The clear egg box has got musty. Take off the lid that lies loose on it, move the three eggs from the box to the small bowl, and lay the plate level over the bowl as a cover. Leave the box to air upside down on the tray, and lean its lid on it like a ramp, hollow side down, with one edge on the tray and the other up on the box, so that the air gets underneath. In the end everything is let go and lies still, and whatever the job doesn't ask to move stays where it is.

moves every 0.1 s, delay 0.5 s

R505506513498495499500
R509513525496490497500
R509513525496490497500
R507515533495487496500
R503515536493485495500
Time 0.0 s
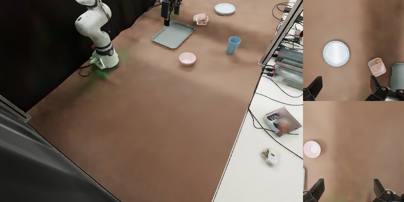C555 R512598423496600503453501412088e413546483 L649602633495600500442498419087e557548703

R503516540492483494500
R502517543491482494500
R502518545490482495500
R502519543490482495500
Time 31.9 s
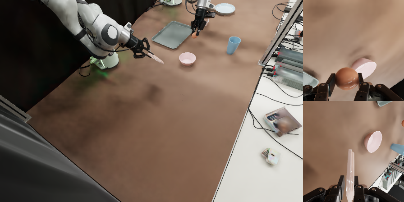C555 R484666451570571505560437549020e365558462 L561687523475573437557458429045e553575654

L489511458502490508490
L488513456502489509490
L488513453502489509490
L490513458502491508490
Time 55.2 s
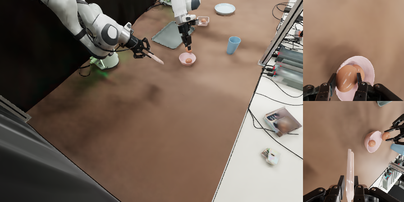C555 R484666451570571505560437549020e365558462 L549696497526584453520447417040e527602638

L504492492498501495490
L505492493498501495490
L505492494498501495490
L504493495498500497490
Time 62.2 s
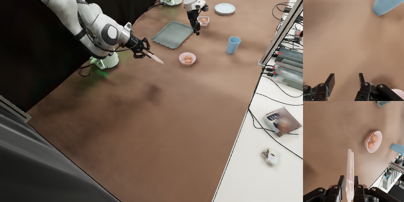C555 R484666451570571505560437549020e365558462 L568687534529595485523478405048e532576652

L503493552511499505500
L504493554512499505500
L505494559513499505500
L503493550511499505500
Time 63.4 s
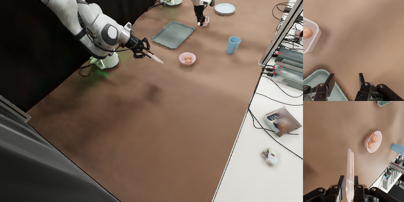C555 R484666451570571505560437549020e365558462 L579688570522596516530509405048e538566661

L507492550510499504500
L508494552511499504500
L508495555512499504500
L507495548511499503500
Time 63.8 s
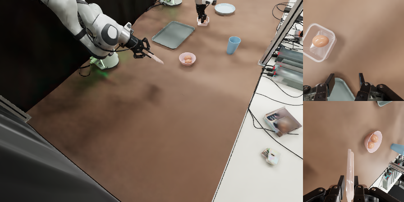C555 R484666451570571505560437549020e365558462 L583689581519595526532519407048e540564663

L505498543510500502500
L504499538509500502500
L503500534508500502500
L503500531507501501500
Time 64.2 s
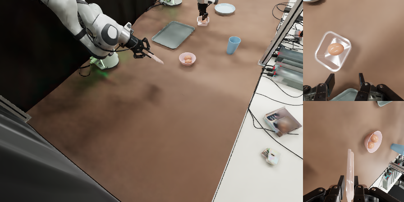C555 R484666451570571505560437549020e365558462 L586690593515592536533529410048e542563665

L503499527506501501500
L503499524506501501500
L503498522506501501500
L503498520506501500500
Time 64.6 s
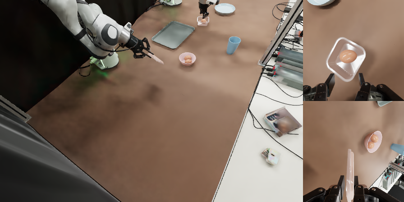C555 R484666451570571505560437549020e365558462 L588692602512590543534536413048e543563665

L503498519506501500500
L503499519506501500500
L503499517505502500500
L502499514504502500500
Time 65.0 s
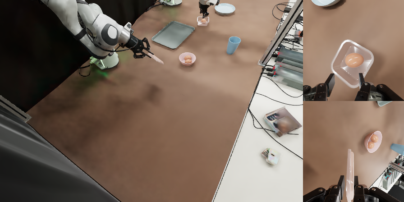C555 R484666451570571505560437549020e365558462 L589693606511588546535540415048e544563665

L502498512504502500500
L501497511504502499500
L501497510503502499500
L501496510503502499500
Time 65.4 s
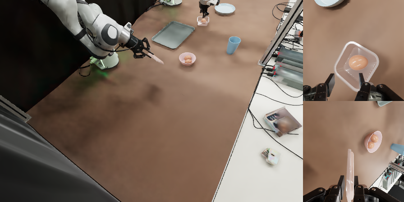C555 R484666451570571505560437549020e365558462 L590694609510587548535542416048e544563665

L501496509503502499500
L501496506
L500497504
L500497501
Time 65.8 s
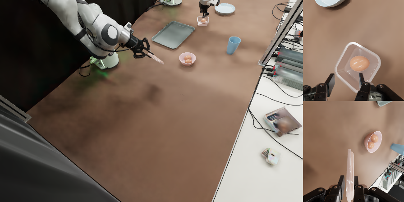C555 R484666451570571505560437549020e365558462 L590694610509587548535543417048e544563665

L500497501
L499497500
L499497500
L499497500
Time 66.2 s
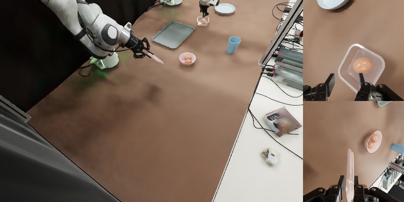C555 R484666451570571505560437549020e365558462 L590694612511585551534545417048e544563665

L499498500
L499499501
hold
hold
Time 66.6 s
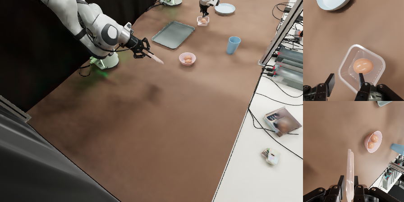C555 R484666451570571505560437549020e365558462 L590694612511585551533545417048e545563665

hold
hold
hold
hold
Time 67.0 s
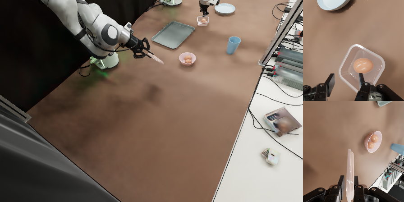C555 R484666451570571505560437549020e365558462 L590693612511586551533545417048e545562666

L501500499499505501500
L501500499498511502500
L501501499497518504500
L501502498496524506500
L502502499496528507500
L502502500496529508500
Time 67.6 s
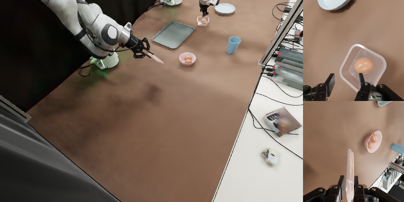C555 R484666451570571505560437549020e365558462 L590693612511585551533545417048e545562666

L502502500496529508500
L502501501496529508500
L502501501495530508500
L502501501496530508500
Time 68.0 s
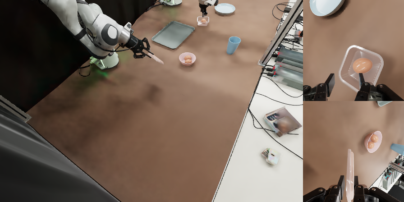C555 R484666451570571505560437549020e365558462 L591693612518587546516544412048e544560669

L502501501496530508500
L502501501496530508500
L502501500496529507500
L502500500496529507500
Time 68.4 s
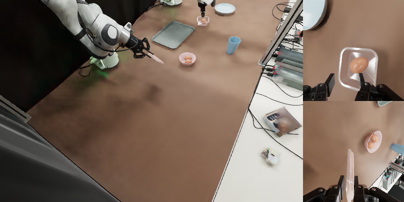C555 R484666451570571505560437549020e365558462 L592694612525589537488541410048e545557674

L502500500496529507500
L502500500496530507500
L503500500496530507500
L503499501496530507500
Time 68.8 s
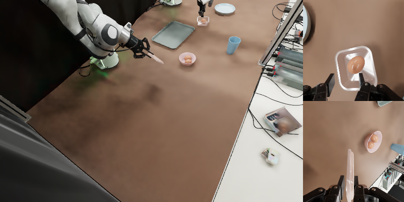C555 R484666451570571505560437549020e365558462 L592694612529592526460536416048e545554680

L503499501496529506500
L504498500496529506500
L504498500496529506500
L504498500496529506500
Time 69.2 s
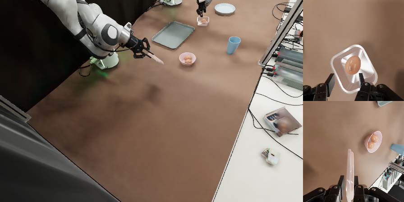C555 R484666451570571505560437549020e365558462 L592695611529595514436530429048e547552685

L504498500497521504500
L503498500498512503500
L501498499499506502500
L501498497499503502500
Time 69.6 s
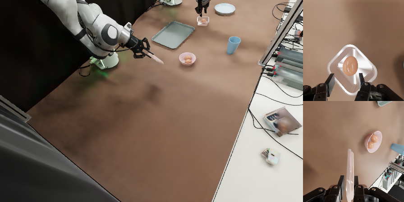C555 R484666451570571505560437549020e365558462 L592695611526597503417524450048e548550689

L501498497
L502498497
L503499498
L502499499
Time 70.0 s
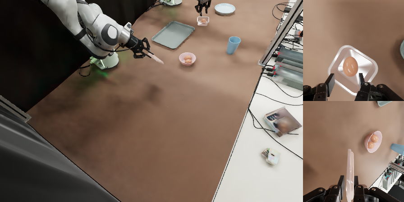C555 R484666451570571505560437549020e365558462 L593695612524597497409521464048e549550691

L502499499
hold
hold
hold
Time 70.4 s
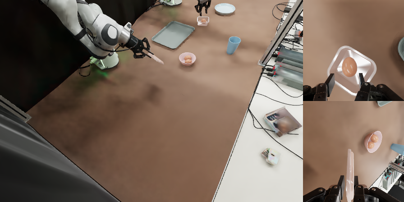C555 R484666451570571505560437549020e365558462 L593695612523597496408520465048e549550691

hold
L501512499
L503522497
L503523498
